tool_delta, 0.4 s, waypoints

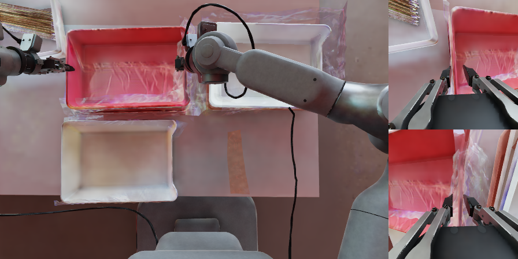R -30 832 229, -24 96 13, 97 24 3, 28. L -388 809 219, 26 95 14, 96 -27 2, 29. Camera 933, 0 100 4, 100 0 0

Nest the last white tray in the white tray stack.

R455498433501500501508 L441484457499501500506
